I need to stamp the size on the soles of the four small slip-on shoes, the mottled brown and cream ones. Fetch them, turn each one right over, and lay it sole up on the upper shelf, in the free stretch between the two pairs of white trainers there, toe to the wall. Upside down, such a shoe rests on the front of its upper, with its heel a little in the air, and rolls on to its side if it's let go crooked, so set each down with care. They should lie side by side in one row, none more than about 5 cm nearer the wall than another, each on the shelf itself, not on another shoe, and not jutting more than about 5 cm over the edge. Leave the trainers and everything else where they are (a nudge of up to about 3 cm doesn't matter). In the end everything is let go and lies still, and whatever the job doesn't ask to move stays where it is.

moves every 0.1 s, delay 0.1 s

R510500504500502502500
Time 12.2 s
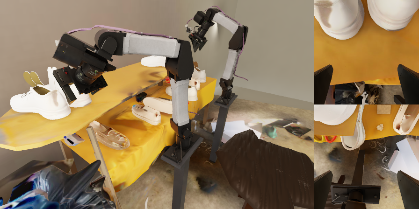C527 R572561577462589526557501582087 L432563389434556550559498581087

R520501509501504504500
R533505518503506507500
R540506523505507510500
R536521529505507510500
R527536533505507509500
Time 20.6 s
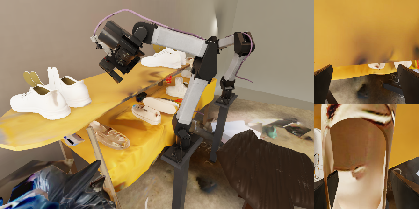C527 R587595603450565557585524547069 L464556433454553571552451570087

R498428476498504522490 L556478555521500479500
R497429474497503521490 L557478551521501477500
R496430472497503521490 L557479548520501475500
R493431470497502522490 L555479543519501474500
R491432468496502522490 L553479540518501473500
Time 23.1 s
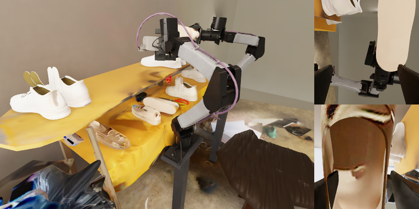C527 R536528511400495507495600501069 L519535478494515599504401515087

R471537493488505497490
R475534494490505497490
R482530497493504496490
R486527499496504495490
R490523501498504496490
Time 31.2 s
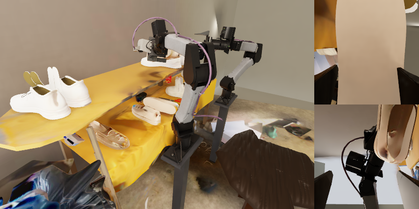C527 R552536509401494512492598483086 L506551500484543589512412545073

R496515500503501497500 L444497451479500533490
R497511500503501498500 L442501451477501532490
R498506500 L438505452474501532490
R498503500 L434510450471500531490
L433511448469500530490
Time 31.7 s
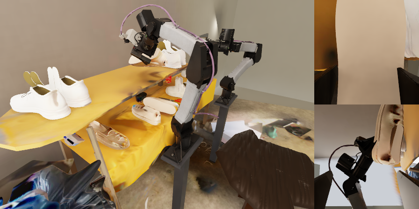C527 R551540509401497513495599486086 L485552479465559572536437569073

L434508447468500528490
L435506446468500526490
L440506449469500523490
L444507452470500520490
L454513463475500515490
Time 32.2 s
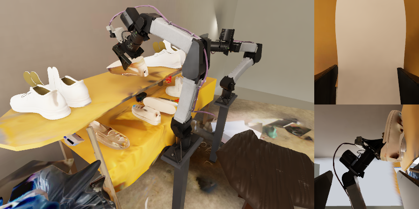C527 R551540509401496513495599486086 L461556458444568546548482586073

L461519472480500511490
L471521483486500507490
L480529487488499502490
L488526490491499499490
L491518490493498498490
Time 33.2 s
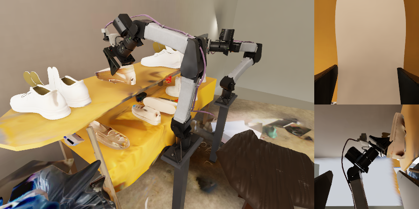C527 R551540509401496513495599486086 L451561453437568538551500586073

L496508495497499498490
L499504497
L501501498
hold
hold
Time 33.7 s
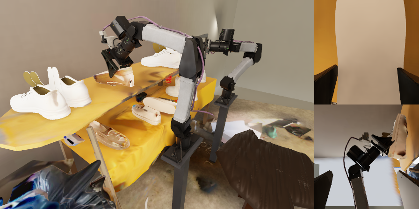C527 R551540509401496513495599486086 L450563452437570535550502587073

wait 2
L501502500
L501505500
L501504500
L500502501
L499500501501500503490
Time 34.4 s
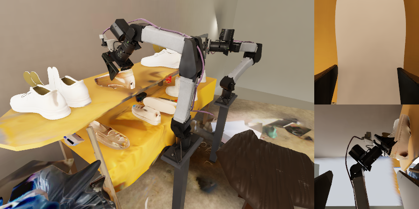C527 R551540509401496513495599486086 L450567452439572534550502587073

L501500500
L502502500
L501504500
L501503500
L501505500
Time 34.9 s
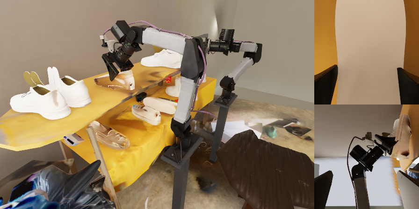C527 R551540509401496513495599486086 L450567452438570534550502587073

L501508500
L501508500
L500500500500500500490
hold
hold
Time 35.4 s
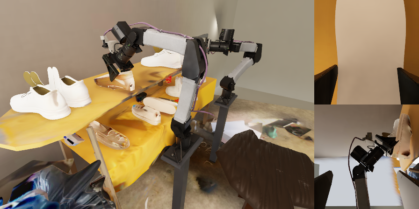C527 R551540509401496513495599486086 L450568452437569535550502587073

hold
R496507496503501496500 L500500500500500500516
R491513492506501493500 L500500500500500500516
R484524485512502487500 L500500500500500500514
R480528481516502484500
R477530477519503483500 L505493497
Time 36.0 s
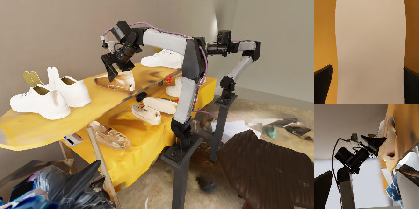C527 R546549505401508513507600495086 L450568452437569535550502587087

R475529475521504483500 L510487494
R474532474523505482500 L513477493
R473532475524505483500 L514468492502500504500
R473534475524505484500 L516463491503500505500
R472531475524505485500 L517463491503500505500
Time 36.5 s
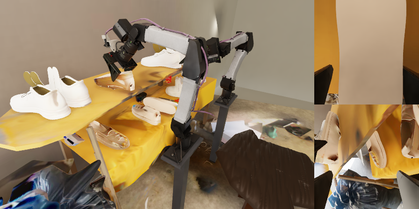C527 R534572492409534522540588527086 L455565449440573533550502587087

R471534474525505485500 L517465492503500505500
R470537473525504486500 L516468492503500504500
R470539473525503487500 L514473494503500504500
R470540474526503487500 L512475495503500504500
R470541474526502487500 L509482497502500503500
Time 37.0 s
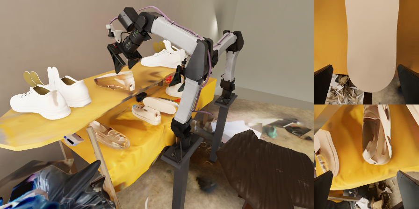C527 R523596481422548540563556553086 L461556445438571534550502587087

R469542474525501488500 L505487499502500503500
R470541477523500490500 L503490501502500502500
R471540479522499491500 L503492501
R474533484520498493500 L502492501
R475528486518498494500 L502493501
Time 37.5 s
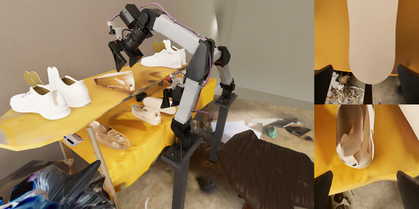C527 R512621472434550557572520566086 L462553444438571534549502587087

R479520491515498496500 L502493501
R481515493512498497500 L502495501
R485509497510499498500 L502496501
R487505499508499499500 L502498501
R490499500506499501500
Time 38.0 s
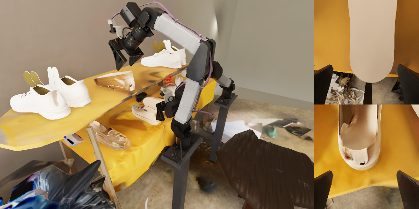C527 R506634468438547563572501570086 L462552444436569534549502587087

R494494501504499502500
R494491501503500503500
R495491502503500503500
R495491501503500503500
R496491502503500502500
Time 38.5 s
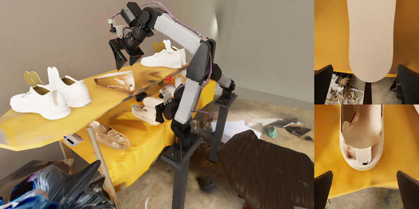C527 R506635468438546563571499571086 L462552444436569535550502587087

R495493501502500502500
R497497501
hold
hold
hold
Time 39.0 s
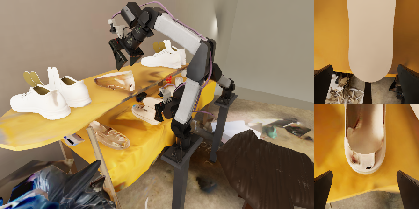C527 R504633468436543564571500571086 L462552444436569535549502587087

hold
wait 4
R501505499499501499500
R502510498498502498500
R502516497496502497500
R503519495494503497500
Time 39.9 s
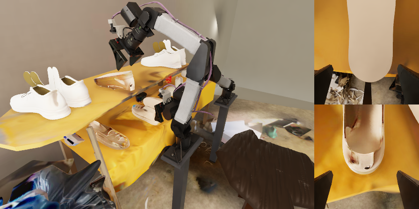C527 R505634468438544565571497570086 L462552444436569535549502587087

R497518501495503499500
R491517507497503501500
R486514514501503504500
R484512519504502504500
R486508521508500505500
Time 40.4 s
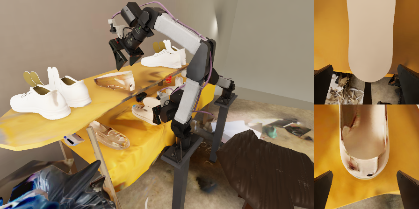C527 R501639470439544566574500568086 L462552444436569535549502587087

R490505521510500504500
R496501519510499501500
R495496514508499502500
R497496513508499501500
R496492511507500502500
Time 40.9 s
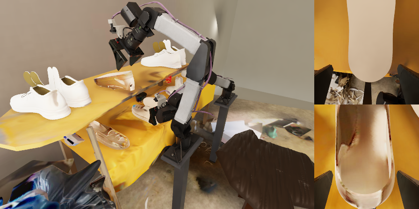C527 R496643476437536569574499568086 L462552444436569535549502587087

R497491510506500503500
R497492509505500503500
R498493510505500502500
R497491509504499502500
R499490507503500502500
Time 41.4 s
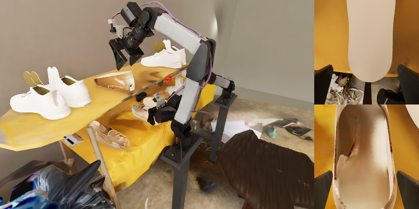C527 R493643479436529571574498568086 L462552444436569535549502587087

R502487505
R501484501
R501484500
R500485500499499502460
R500485499499499501460
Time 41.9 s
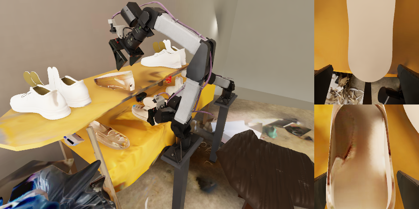C527 R493644481436527572573496568069 L462552444436569535549502587087

R500485499499500501460
R499485499499500502460
R497486497498500503460
R497488497498500504490
R497490498499500503490
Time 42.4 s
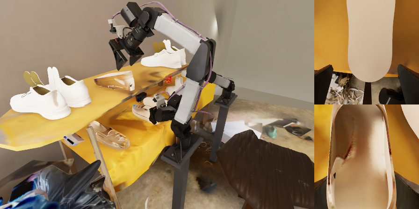C527 R494643481436529571573495568069 L462552444436569535549502587087

R499494500
R500498501
hold
hold
hold
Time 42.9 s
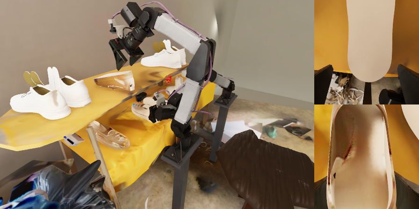C527 R493641480435528570573497568069 L462552444436569535549502587087

hold
R503492497502501502490 L503492504505500500500
R506483494503501503490 L506484507509500499500
R513470488499500506490 L512473512517499498500
R515457479493498511490 L515466517522499496500
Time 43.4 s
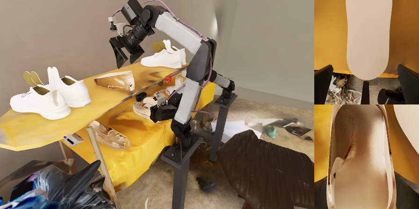C527 R496640482437527573573491567069 L463548445436567537549498587087

R527449473485496513490 L522463521529499493500
R538448474481494513490 L526460524533499490500
R548454472476492512490 L530468525536500486500
R554461469473491511490 L532473523537500483500
R558467463473489510490 L535484520537500480500
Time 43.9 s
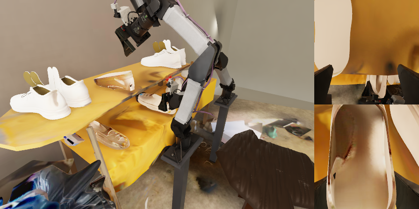C527 R510619475427529562568515572069 L472533453439552559547464580087

R558470459472488510490 L536497520535501475500
R558470458472488510490 L534507519533502472500
R558469460472488510490 L532510517532503470500
R555465464471489512490 L530512515530504469500
R554462467471489512490 L530511513529504470500
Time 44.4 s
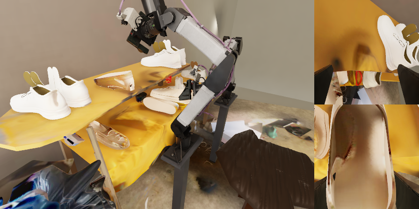C527 R537599459412532535547552571069 L486528460450529582534420549087

R544456476473492513490 L527512511526505471500
R534450484475494514490 L524514509523505472500
R516444499477500515490 L519515509518505475500
R504442511479503515490 L516515508515505478500
R487446524481508513490 L512516508511505481500
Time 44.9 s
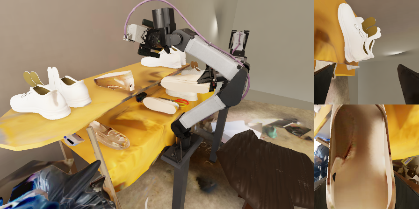C527 R549577454404524517529581551069 L495528462458512590518404521087

R476453534484510510490 L509516507509504484500
R462463541487512507490 L505514505505503488500
R455470542488512505490 L502513504502502491500
R449475537489509504490 L499512503500502494500
R445476530488505505490 L498512503499502496500
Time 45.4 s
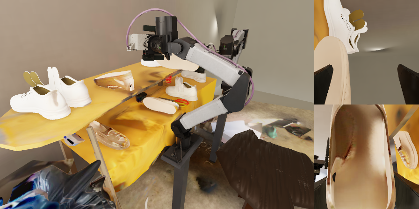C527 R537554473406512532518596520069 L499529463462507592506401510087

R442473521488501506490 L498512503499502497500
R440471514488498507490 L497512503499501497500
R440476505489496507490 L497510502499501497500
R441484498491494506490 L498505501
R447490492493492505490 L499502501
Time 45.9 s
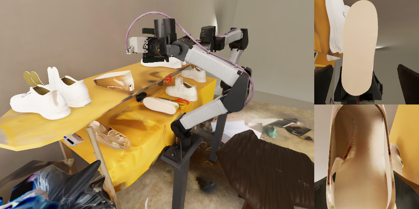C527 R516540491412506546506600499069 L499532464464509593503401511087

R451490490493491506490 L499502501
R459491487494490505490 L498502501
R464492485495490504490 L498502500
R473496481496490503490
R479498479496490502490
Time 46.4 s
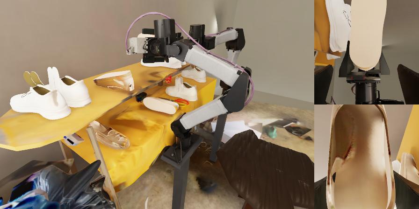C527 R504537496413503549500600494069 L499532464465509593503401511087

R483500479497490502490
R484500480497490502490
R484501480498491501490
R484503480498491500490
R486503482499491500490
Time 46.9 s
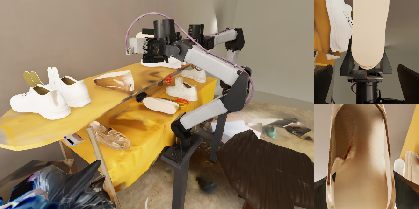C527 R502536495412502547498600492069 L499532464464509593503401511087

R491501486499493500490
R495499491499495501490
R498497495499497501490
R500498498
hold
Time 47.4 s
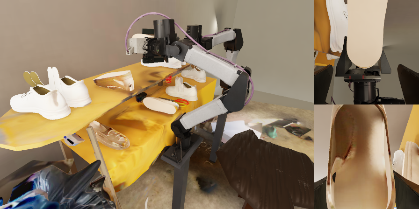C527 R499537491409503540499600491069 L499532464464509593503401511087

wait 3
L503501503
L505503505501499501500
L511505515
L517505524502497501500
L512504530503495501500
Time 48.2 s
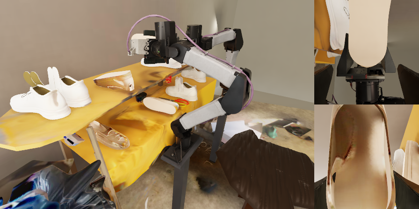C527 R499537491409503540499600490069 L502534468468509594504401510087

L502504531503491500500
L485505529501489499500
L475506528499490498500
L470505525499492498500
L474501522500496499500
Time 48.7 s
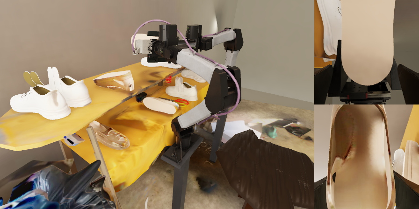C527 R499537491409503540499600490069 L501537483465507593504400509087

L484495512
L486491510
R501499497 L486491511
R501499498 L487489510
R501499497 L491490511
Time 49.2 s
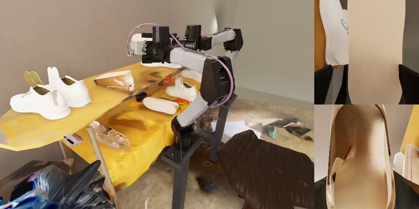C527 R499537493410503543499600491069 L494538489463507593503400509087

R501499495 L493491510
R500499494 L494491511
R501499495 L495492509
R501498496 L495494509
R501499496 L495494509
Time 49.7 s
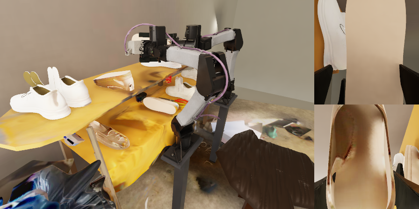C527 R499537493410503543499600491069 L492538493464507593503400509087

R501499497 L495494510
R501499498 L496495508
L497495506
L498495504
L499495503
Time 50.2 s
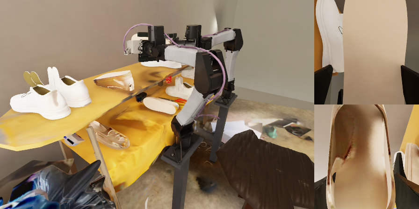C527 R499537492409503541499600490069 L491538495464507593503400508087

L499496503
L499496503499498501460
L500496502500498501460
R500499502 L500502501499499500460
L500502501499499500460
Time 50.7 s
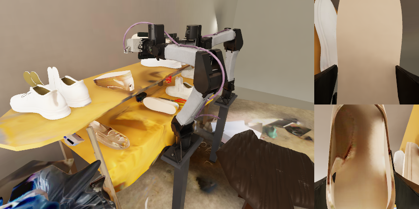C527 R499537491409503541499600490069 L490536495463506593504400508074

L500502501499500500460
L500502501
L500502501
L500502501
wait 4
R500500501500500500519
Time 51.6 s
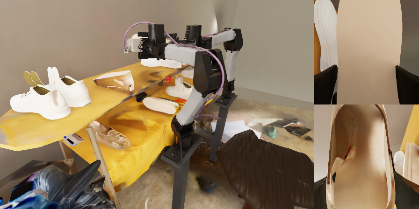C527 R499537492409503542499600490069 L490536495463506593504400508074

R500500500500500500519
R500500500500500500516
L501493498
L501492497
L501493497
L501493497
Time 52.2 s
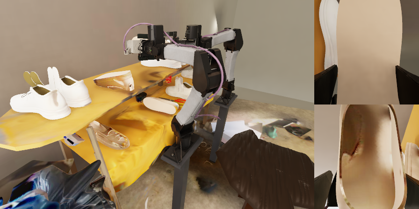C527 R499537491409503541499600491087 L490539496463509592503401511074

L501494497
L501495497
R510501499 L501495497
R520501497 L501496497
R538503493 L500497498
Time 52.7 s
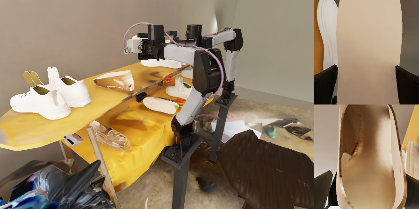C527 R501535490408502540498599490087 L491537496463507593504400509074

R551507492
R560514492504503497500 L498504501
R563521493508504495500 L498504501
R549546496519504489500 L493504503494498502490
R533571498530504483500 L489503505491498505490
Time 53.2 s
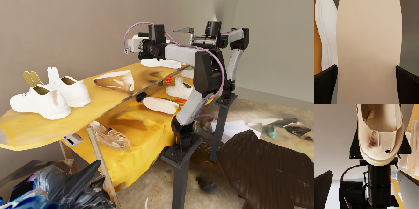C527 R526531483406499533495599488087 L491539495463509593503401511074

R513591504539503478500 L483499505485497510490
R504596508542501476500 L479485502484497516490
R498595515542500476500 L479479496481498522490
R496592519541499476500 L480481492478499525490
R495593522541498475500 L482487489475501525490
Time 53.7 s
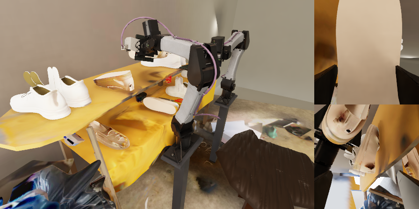C527 R530559485406506533516595528087 L485547496460537584512411545074

R495595523541496474500 L482491487474501526490
R496599523542495473500 L482492486473502525490
R497603524543495472500 L482492485472503525490
R500604526543495471500 L484492486472504525490
R502602529543495470500 L484493485471505524490
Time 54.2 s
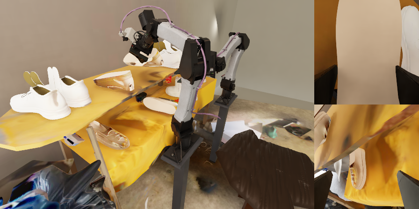C527 R527587491406515531533570564087 L480552489451559564532444576074

R505596531540495471500 L482494483471504522490
R508591532538495472500 L480495482472503522490
R510582531535495474500 L480497480474503520490
R512576530533496475500 L480498477475502517490
R514567529529497478500 L479504481481502514490
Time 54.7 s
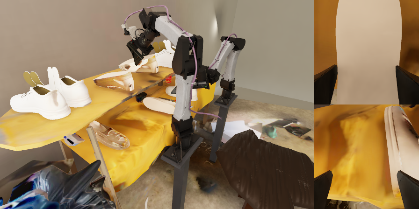C527 R526612498409525533540532586087 L475556480442571540544486589074

R515560528525498480500 L479509488485501512490
R515551527521499482500 L483514493490501508490
R515545525518500484500 L487518494493500505490
R515537522514500487500 L491511496496499503490
R515532520512501489500 L494501494498498502490
